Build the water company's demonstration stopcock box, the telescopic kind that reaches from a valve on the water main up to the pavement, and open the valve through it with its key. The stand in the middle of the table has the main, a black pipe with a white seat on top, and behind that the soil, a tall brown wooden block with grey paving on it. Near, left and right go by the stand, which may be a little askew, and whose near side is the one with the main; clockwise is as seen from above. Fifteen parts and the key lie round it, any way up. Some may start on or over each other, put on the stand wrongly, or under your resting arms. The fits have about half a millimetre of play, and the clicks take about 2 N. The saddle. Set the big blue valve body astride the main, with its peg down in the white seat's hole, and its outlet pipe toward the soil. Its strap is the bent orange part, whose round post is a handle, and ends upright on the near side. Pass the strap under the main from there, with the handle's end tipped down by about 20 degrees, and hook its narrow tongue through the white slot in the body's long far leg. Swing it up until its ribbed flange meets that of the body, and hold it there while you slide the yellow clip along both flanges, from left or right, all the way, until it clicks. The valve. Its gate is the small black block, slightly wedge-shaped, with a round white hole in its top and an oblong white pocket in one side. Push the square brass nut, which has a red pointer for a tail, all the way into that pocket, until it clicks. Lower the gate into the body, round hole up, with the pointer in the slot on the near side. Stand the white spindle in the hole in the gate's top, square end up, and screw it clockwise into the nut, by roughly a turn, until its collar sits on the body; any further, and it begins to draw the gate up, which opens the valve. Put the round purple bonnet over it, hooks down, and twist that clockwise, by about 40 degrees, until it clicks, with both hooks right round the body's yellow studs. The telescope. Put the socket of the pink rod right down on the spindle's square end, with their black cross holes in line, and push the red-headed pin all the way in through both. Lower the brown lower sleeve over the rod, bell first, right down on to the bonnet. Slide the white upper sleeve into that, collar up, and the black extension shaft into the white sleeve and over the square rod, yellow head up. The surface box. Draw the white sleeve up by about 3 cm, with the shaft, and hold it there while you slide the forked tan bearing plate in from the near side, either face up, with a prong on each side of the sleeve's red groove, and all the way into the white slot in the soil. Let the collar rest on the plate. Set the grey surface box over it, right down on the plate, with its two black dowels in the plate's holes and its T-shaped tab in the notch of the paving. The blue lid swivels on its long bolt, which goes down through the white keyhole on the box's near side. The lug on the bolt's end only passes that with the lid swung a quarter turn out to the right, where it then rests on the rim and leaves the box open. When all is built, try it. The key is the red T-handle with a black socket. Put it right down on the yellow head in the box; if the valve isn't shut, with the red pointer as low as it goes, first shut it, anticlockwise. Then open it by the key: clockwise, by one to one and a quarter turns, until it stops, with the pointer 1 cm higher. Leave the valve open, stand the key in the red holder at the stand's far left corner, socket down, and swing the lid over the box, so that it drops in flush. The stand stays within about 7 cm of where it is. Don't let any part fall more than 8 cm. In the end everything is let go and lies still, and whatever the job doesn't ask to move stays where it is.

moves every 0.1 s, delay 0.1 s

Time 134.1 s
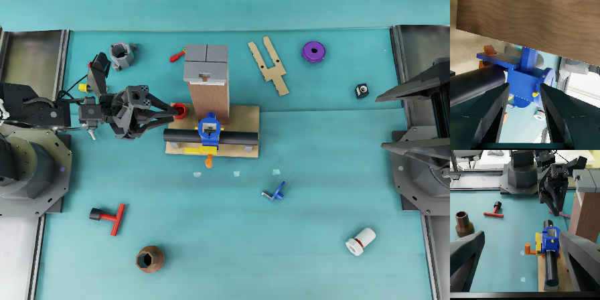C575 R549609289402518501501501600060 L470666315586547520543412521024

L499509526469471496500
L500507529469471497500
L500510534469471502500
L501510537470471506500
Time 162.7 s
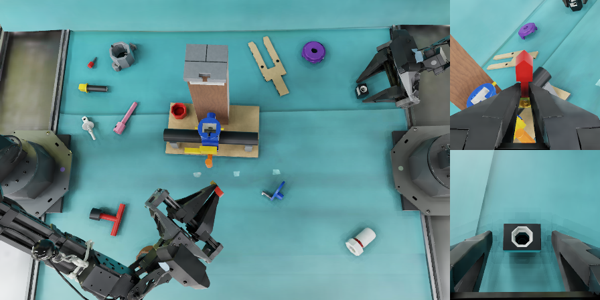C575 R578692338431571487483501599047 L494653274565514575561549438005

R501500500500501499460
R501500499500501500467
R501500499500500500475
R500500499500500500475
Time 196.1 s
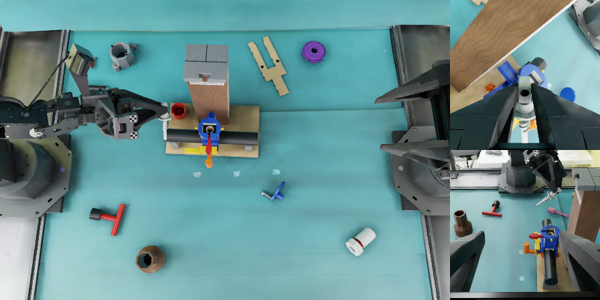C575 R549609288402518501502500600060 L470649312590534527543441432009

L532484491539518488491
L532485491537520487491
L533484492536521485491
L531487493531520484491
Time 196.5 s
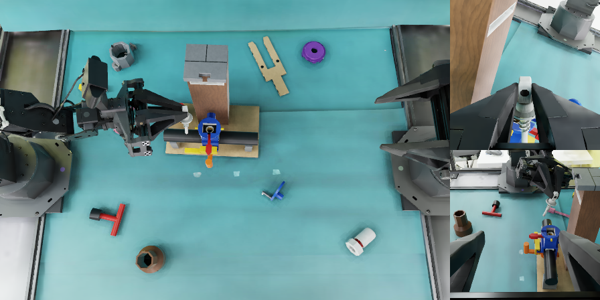C575 R549609288402518501502500600060 L481646308598512515517473405009

L527492492526519485491
L518500496515512489491
L510505499507505493491
L505505500503502496491
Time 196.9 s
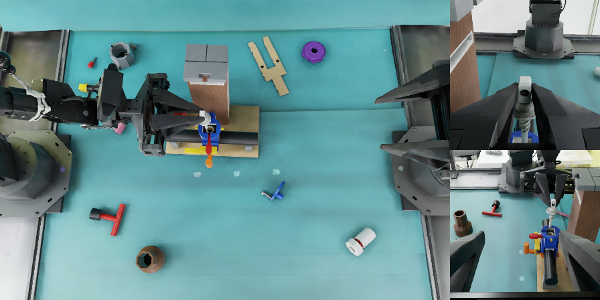C575 R549609288402518501502500600060 L488647306600497497497497400009

L504503501502501497491
L503500502
L503497503502499497491
L503495503501499497491
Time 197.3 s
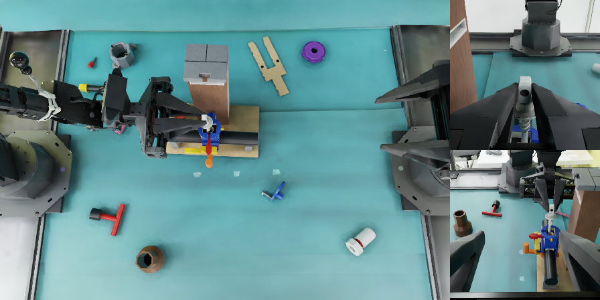C575 R549609288402518501502500600060 L488649306600496495495498400009

L502496502
L502495502
L503496502
L503495502
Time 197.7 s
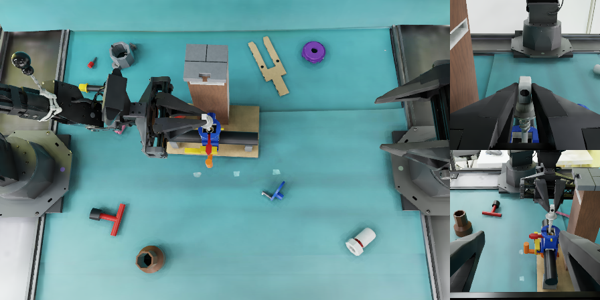C575 R549609288402518501502500600060 L488649306600496496495498400009

L502496501
L501497500
hold
hold
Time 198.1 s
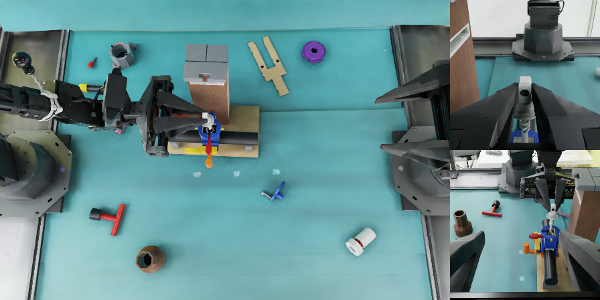C575 R549609288402518501502500600060 L489648306600494496496499400009

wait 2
L501499500500500502491
L501498500500500503491
L501499498500501504491
L502499495501502505491
L501501496501501504491
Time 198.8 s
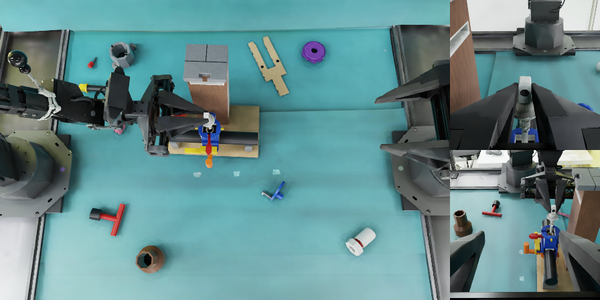C575 R549609288402518501502500600060 L489649306600499496496500400009

L500503497
L499505497
L499504498
L499503500
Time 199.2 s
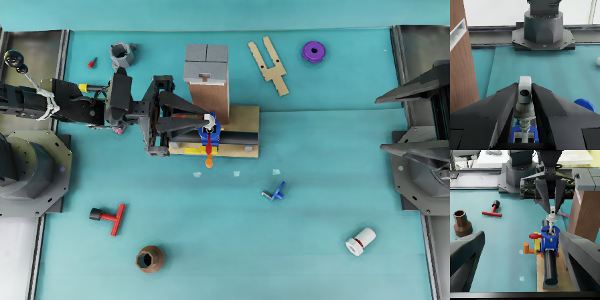C575 R549609288402518501502500600060 L490650306600501496496500400009

L500501503
L500502502
L500502502
L500501503
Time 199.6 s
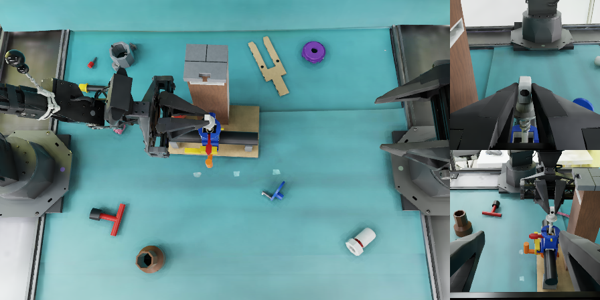C575 R549609288402518501502500600060 L490650306600501495495501400009

L500500502
L500502502
L500501502
hold
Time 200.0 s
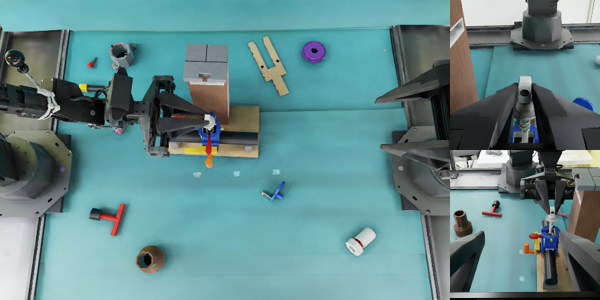C575 R549609288402518501502500600060 L490650306600501495495500400009

hold
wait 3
L499503500
L497506500
L497507500500500501491
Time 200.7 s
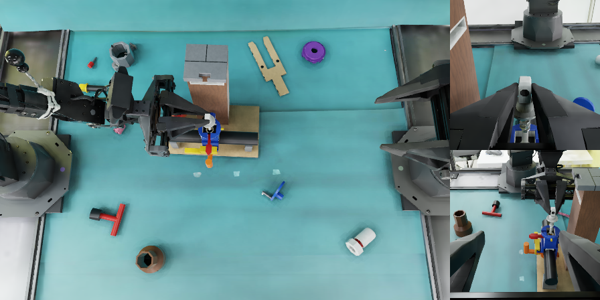C575 R549609288402518501502500600060 L490650306600501495495500400009

L496507500
L497507500
L497509500500499502491
L497509499
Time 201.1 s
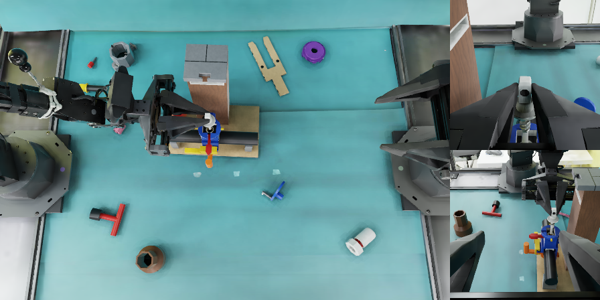C575 R549609288402518501502500600060 L490651307600501495495500400009

L497509496
L498509493500501501491
L497510493
L497510495
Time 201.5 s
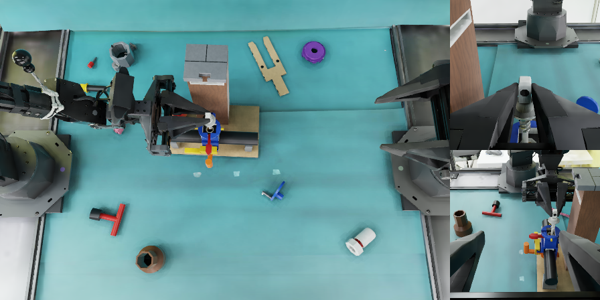C575 R549609288402518501502500600060 L490652307600501496496499400009

L497512495
L497514495
L496513495
L496514496
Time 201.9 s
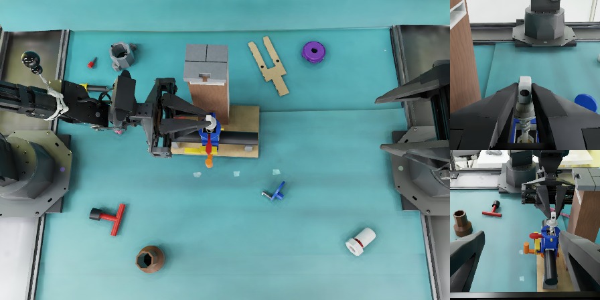C575 R549609288402518501502500600060 L490654307600500495495499400009

L496515497
L496514497
L496513497
L496513496
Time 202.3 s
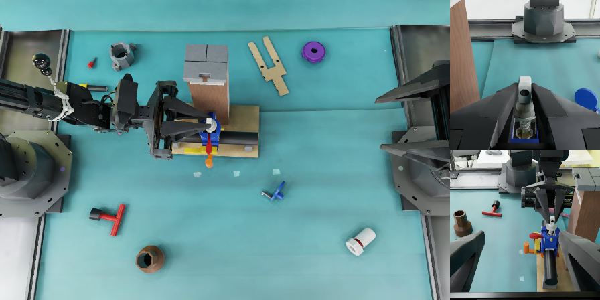C575 R549609288402518501502500600060 L490656306600501495495499400009

L496512497
L496513497
L496512497
L496513497500500504491
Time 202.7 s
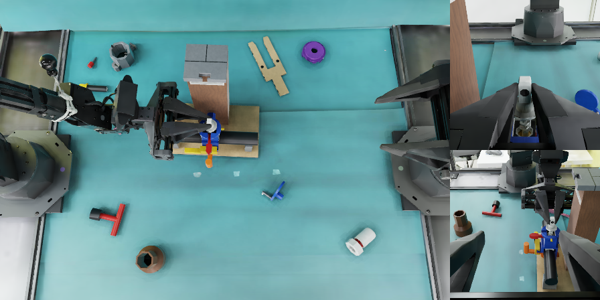C575 R549609288402518501502500600060 L490657306600499495495500400009

L497511499500500504491
L497510501500499503491
L497510501500499503491
L497511501500500504491
L497511501500500503491
L497510501500499503491
L497511501500499504491
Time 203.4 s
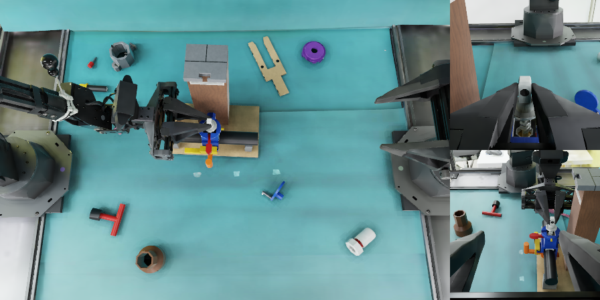C575 R549609288402518501502500600060 L490657306600498495495500400009

L497511500500499504491
L497511500500499504491
L500500500500500500491
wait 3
L499496500
L500492501
L500488500
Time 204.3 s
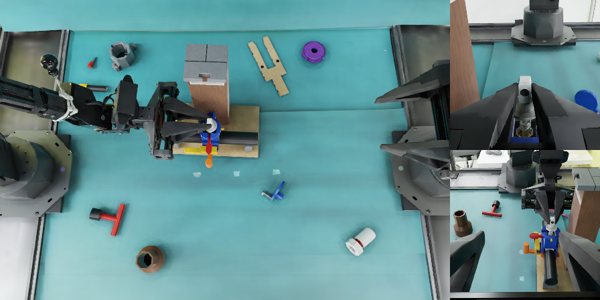C575 R549609288402518501502500600060 L490657306600499495495499400009

L500485500
L500484499
L500484499
L500484497500501497491
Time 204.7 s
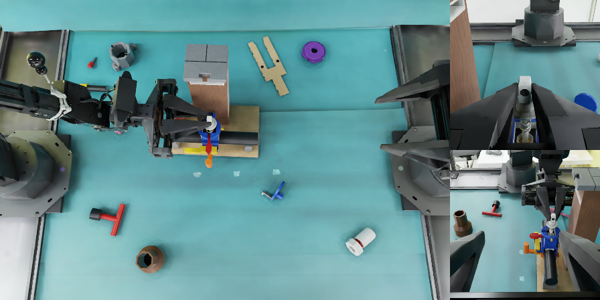C575 R549609288402518501502500600060 L490654307600500495495499400009

L500484496
L497488497500501500491
L495490499501500503491
L495494500501499503491
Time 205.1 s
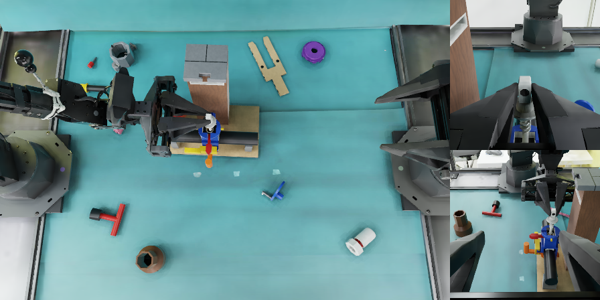C575 R549609288402518501502500600060 L490650306600500495495499400009

L497496501
L499500499
L499499498
L499499498
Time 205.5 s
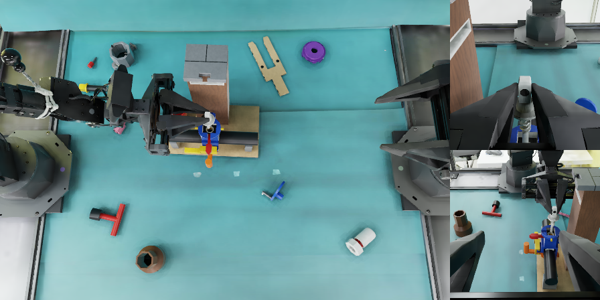C575 R549609288402518501502500600060 L490650307600502496496500400009

L499498497
L499498497
L499498497
L499499497
L499498498
L499499498
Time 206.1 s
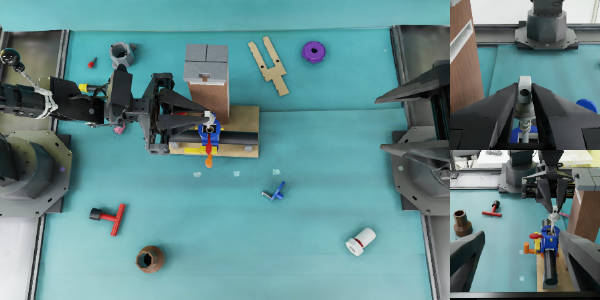C575 R549609288402518501502500600060 L490649307600502497497500400009

L499501498
hold
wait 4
L499504500501501500491
L499506499502502499491
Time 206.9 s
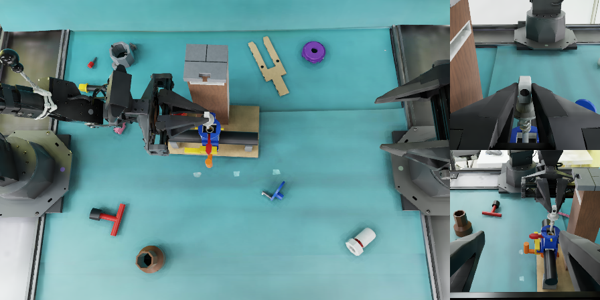C575 R549609288402518501502500600060 L489649307600501496496500400009

L499507499
L499508501503501500491
L500508502503500499491
L500510502
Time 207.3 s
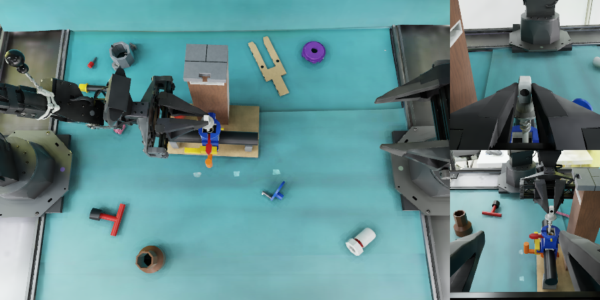C575 R549609288402518501502500600060 L489650305600500494494502400009

L499510503
L500506503
L501503503
L501503503
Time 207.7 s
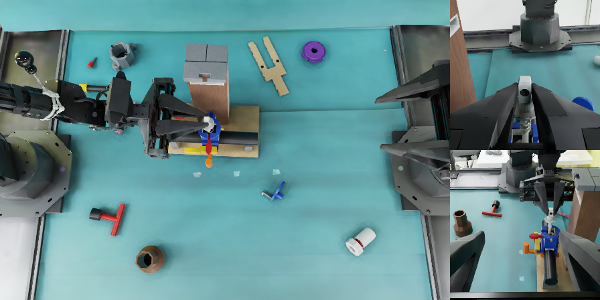C575 R549609288402518501502500600060 L489651305600498493493503400009

L501502502
L501502502
L501502502
L501502502
L501502502
L501502501
hold
L501501502
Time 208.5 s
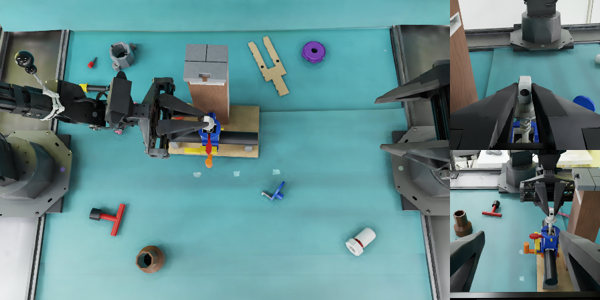C575 R549609288402518501502500600060 L489651306600499494494503400009

L501499502
hold
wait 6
L500502501
L500504502
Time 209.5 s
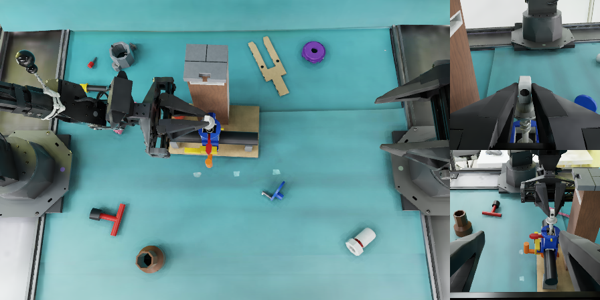C575 R549609288402518501502500600060 L489652306600500494494503400009

L500503502
L500503501
L499503499
L499505497
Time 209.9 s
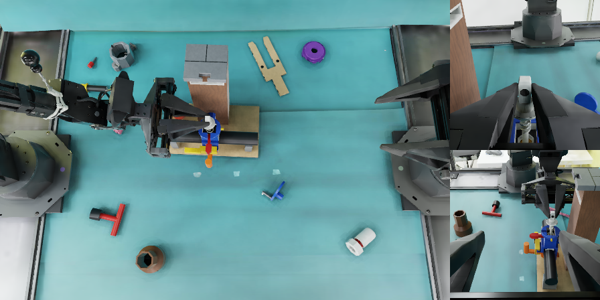C575 R549609288402518501502500600060 L490653306600500494494503400009

L498504497
L498507497
L498509497
L497510498
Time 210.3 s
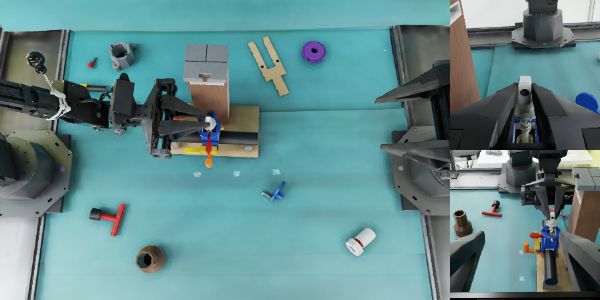C575 R549609288402518501502500600060 L490654306600499494494503400009

L498510497
L497510498
L497509498
L496510497
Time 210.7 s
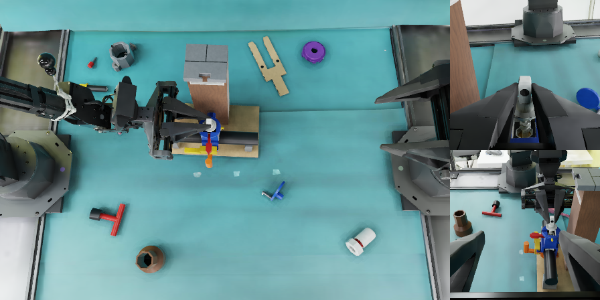C575 R549609288402518501502500600060 L490657306600499494494504400009

L497510498
L496511498
L496513498
L496513498500500503491
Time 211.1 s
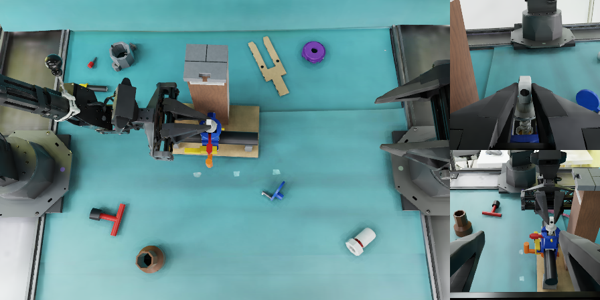C575 R549609288402518501502500600060 L490657306600496494494504400009

L496513499500500504491
L497511500499500504491
L498510501499500503491
L498506501
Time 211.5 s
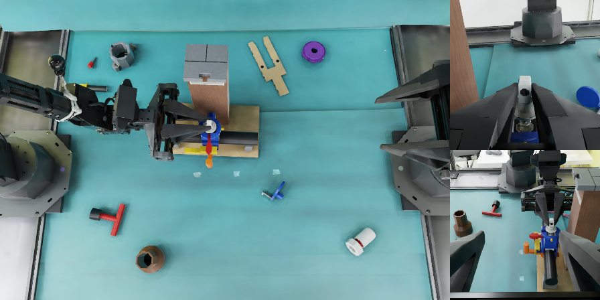C575 R549609288402518501502500600060 L490658306600497493494504400009

L497506502
L498505502
L498506502
L498503501
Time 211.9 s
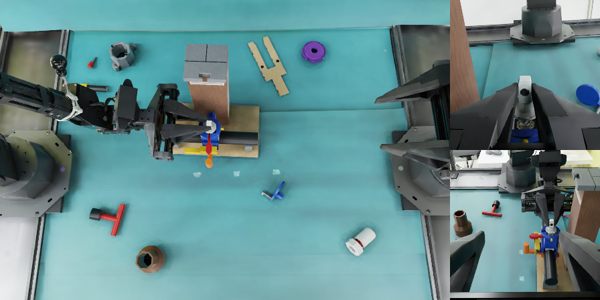C575 R549609288402518501502500600060 L490659306600497493493504400009

L498503501
L498503501
L498502500
L498502501
L498502500
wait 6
L499501500500499501517
L499501501500499501517
L500500500500500500513
L501496497
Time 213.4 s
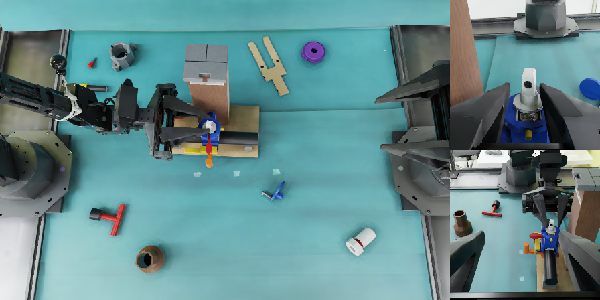C575 R549609288402518501502500600060 L489661307600500495495503400024

L502496496
L502498497
L501498497
L488499497
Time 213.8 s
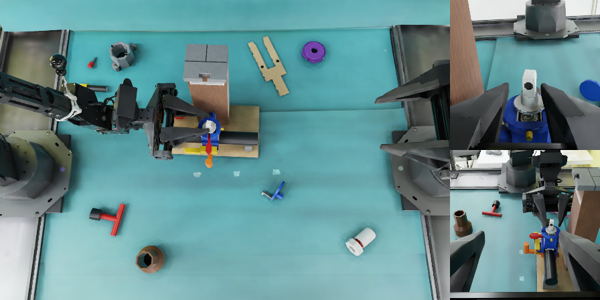C575 R549609288402518501502500600060 L489660307600499495495503400025

L475499499501501500500
L479497490514501508500
L489493482527501514500
L499493473532504518500
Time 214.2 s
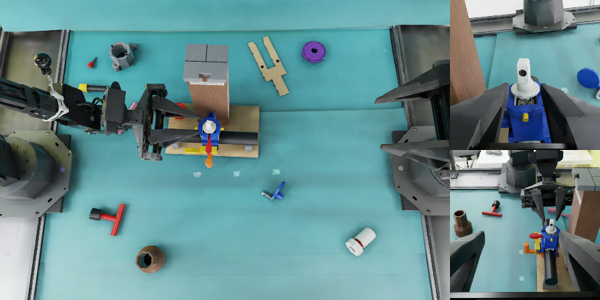C575 R549609288402518501502500600060 L484660305600505494494513401025

L502495473531504519500
L503495481530503520500
L506492484528503520500
L508489489526503520500
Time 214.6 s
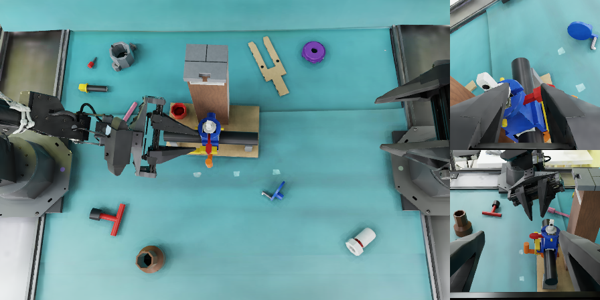C575 R549609288402518501502500600060 L483659297595532495480548415025

L508489491524504521500
L508489495522504523500
L508488497521504524500
L508487500520504526500
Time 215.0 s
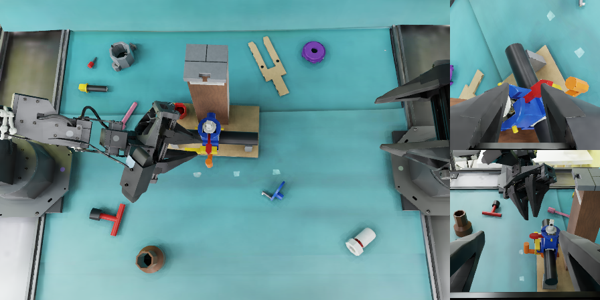C575 R549609288402518501502500600060 L485658293582558503458563435025

L507486503518504528500
L507489505515504531500
L507490508512503532500
L506490512509503534500
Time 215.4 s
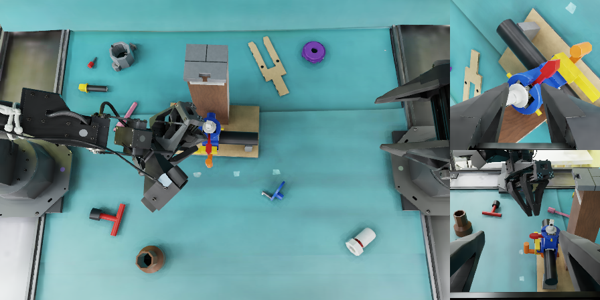C575 R549609288402518501502500600060 L486656295557581515432556454025

L506488514507503535500
L505488518502503535500
L504488523499502536500
L503496520498500524500
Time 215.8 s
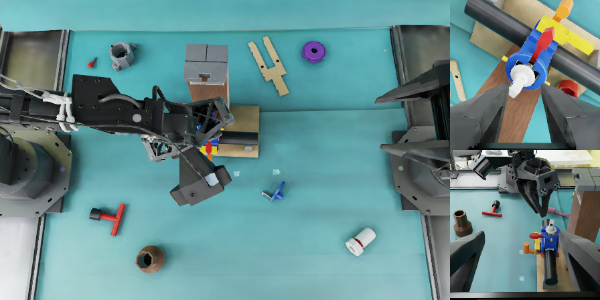C575 R549609288402518501502500600060 L488654300517596520410524463025

L503504514498499513500
L503503507499499504500
L503498503
L503494502
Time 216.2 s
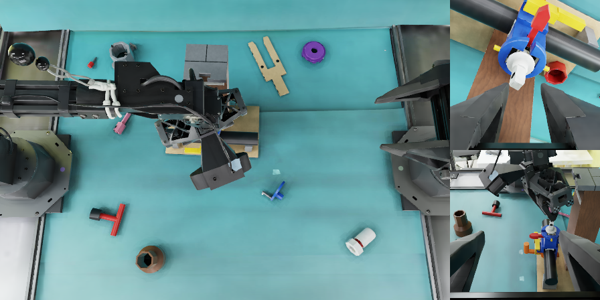C575 R549609288402518501502500600060 L488656304500598519407507463025

L503494502
L503493501
L502494501
L501495501
L501496502
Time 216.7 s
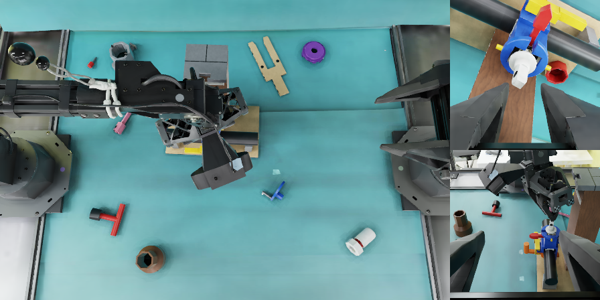C575 R549609288402518501502500600060 L488656304500598518408507462025

L501497501
hold
hold
hold
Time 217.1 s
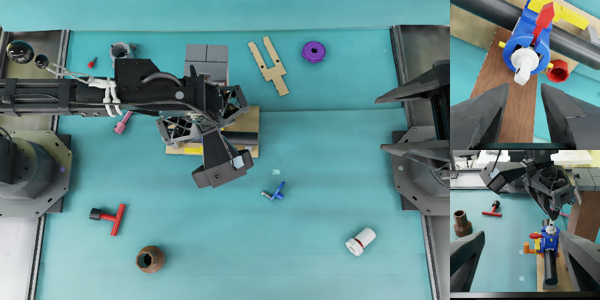C575 R549609288402518501502500600060 L488655305500598518408507462025

L500506501
L500512501
L500516502
L498519503
L497519503
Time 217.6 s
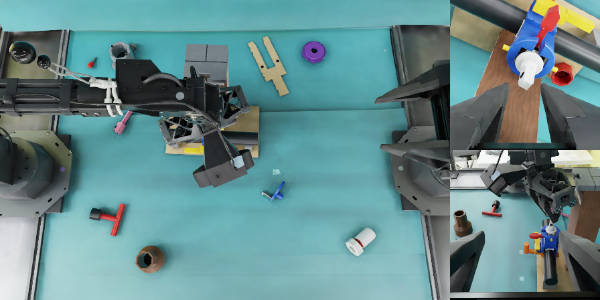C575 R549609288402518501502500600060 L489657305502598518408509462025

L498517502
L497516502
L497515501
L497511502500501501483
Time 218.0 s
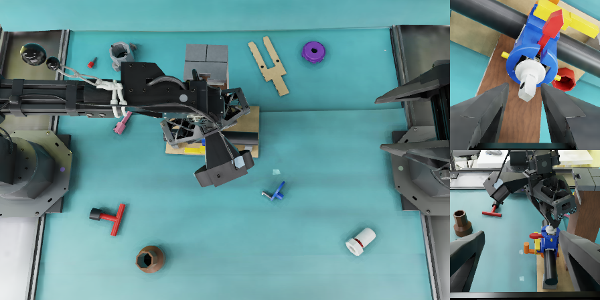C575 R549609288402518501502500600060 L490660306502598518408509462025

L496509501500501501483
L496507500500500501490
L496506500500500502495
L496506500500500502495
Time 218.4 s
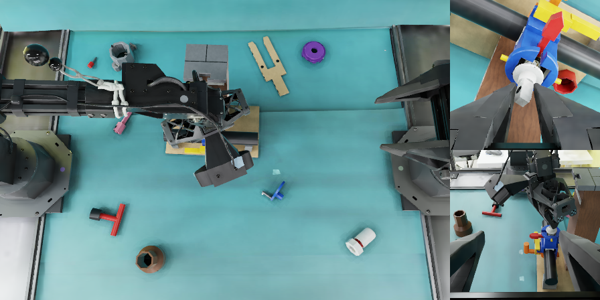C575 R549609288402518501502500600060 L490661306503598518408509463014

L496506500500500502495
L497506500501525506504
L497507500502550511500
L496507500502563513500
L497507500502566513500
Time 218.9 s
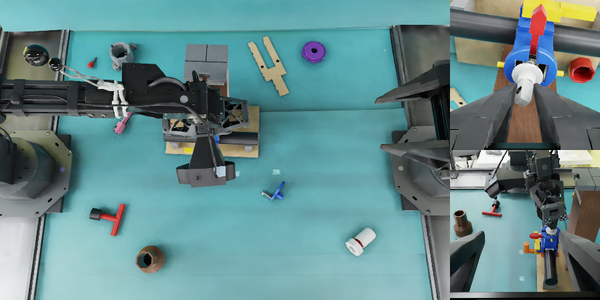C575 R549609288402518501502500600060 L490661306503598518400502502013

L496506500501541509514
L496506501500516505510
L497505500500503502505
L497505500
